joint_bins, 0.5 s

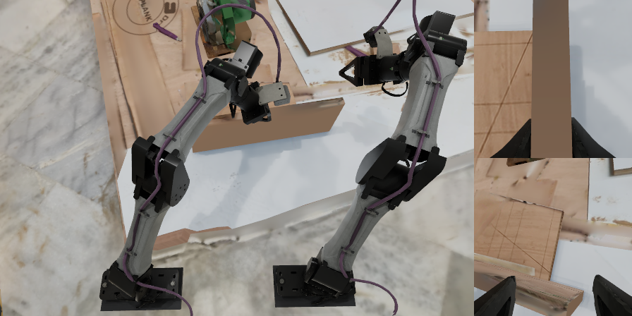R joints -25 132 140 -77 -41 -32, 502 -338 238, 52 48 -70, 37 -87 -33, 58. L joints -31 138 136 -65 25 45, 434 -117 146, 7 -54 -84, -99 -15 1, 22. Camera 7 -34 829, 40 0 -92, -2 -100 -1

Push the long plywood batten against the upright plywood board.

128 128 128 128 128 128 165 128 128 127 127 128 128 118
